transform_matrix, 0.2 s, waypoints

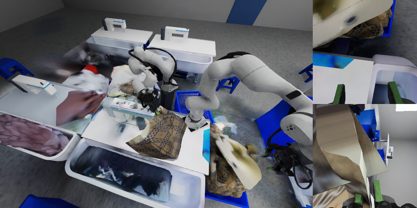R 362 216 334, -19 95 -25, -7 24 97, 16. L -14 769 412, 0 0 -100, 50 87 0, 55. Camera 562 629 1078, -25 -54 -80, -91 42 0
right matrix: -0.979 -0.067 -0.194 0.362 -0.205 0.243 0.948 0.216 -0.016 0.968 -0.252 0.334; gripper: 0.016
left matrix: -0.868 0.497 0.003 -0.014 0.497 0.868 -0.004 0.769 -0.005 -0.002 -1.000 0.412; gripper: 0.055

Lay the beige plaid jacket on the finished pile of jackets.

right matrix: -0.971 -0.047 -0.235 0.350 -0.239 0.249 0.939 0.216 0.014 0.967 -0.253 0.322; gripper: 0.000
left matrix: -0.867 0.499 0.005 -0.014 0.499 0.867 -0.001 0.769 -0.004 0.002 -1.000 0.412
